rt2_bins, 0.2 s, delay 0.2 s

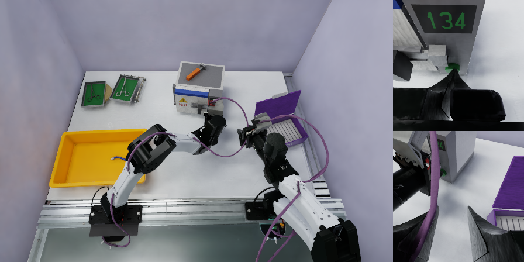R 289 -206 166, 92 34 -18, 35 -94 -1, 44. L 421 -101 74, 96 -16 -22, -16 -99 2, 0. Camera -168 7 956, 49 -2 -87, -3 -100 1

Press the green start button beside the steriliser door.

0 128 128 128 128 128 128 121 128 128 128 128 127 127 255
